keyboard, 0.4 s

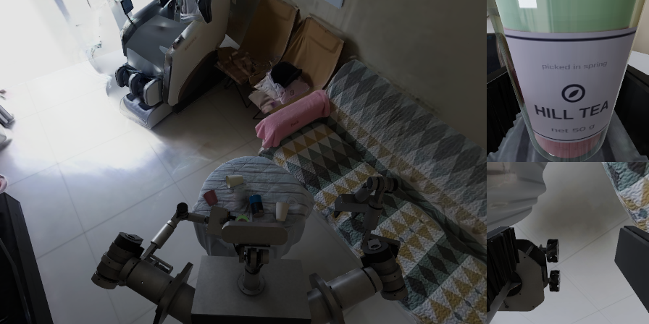R 486 1157 502, -2 100 1, 100 2 -4, 72. L 9 1288 489, 98 18 -13, -13 0 -99, 62. Camera 1333, 1 83 56, 100 -2 0

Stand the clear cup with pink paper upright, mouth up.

R> x1 L> a19 r3 w2 z10
